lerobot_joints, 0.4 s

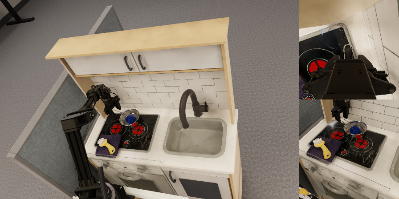R joints 19 38 -16 1 68 -57, 409 139 43, 2 2 -100, 96 -29 2, 37. Camera -181 -508 852, 58 42 -70, 29 -90 -31
{"j1.pos": 18.5, "j2.pos": 38.3, "j3.pos": -16.1, "j4.pos": 1.2, "j5.pos": 68.2, "j6.pos": -56.6, "grip.pos": 65}

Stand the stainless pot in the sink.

{"j1.pos": 18.6, "j2.pos": 38.4, "j3.pos": -14.7, "j4.pos": 1.3, "j5.pos": 66.6, "j6.pos": -57.0, "grip.pos": 0}
